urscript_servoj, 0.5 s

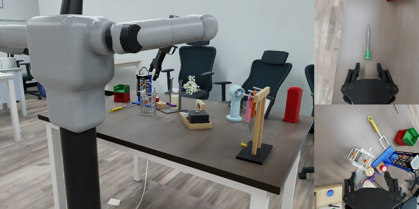R joints 98 24 -94 -76 20 -6 66, 483 20 217, 6 49 -87, 57 70 43, 72. L joints -80 103 106 -123 -106 30 31, 350 422 60, 50 5 -86, 11 -99 1, 44. Camera -606 -781 417, 79 56 -26, 58 -81 0
servoj([1.7071, 0.4172, -1.6384, -1.3351, 0.3555, -0.0974, 1.1477]) # right
rq_move(2) # right
servoj([-1.4032, 1.7972, 1.8503, -2.1512, -1.8585, 0.5199, 0.5378]) # left
rq_move(102) # left

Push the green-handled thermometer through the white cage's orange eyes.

servoj([1.6600, 0.3547, -1.7000, -1.1417, 0.5730, 0.0363, 1.2030]) # right
rq_move(0) # right
rq_move(106) # left
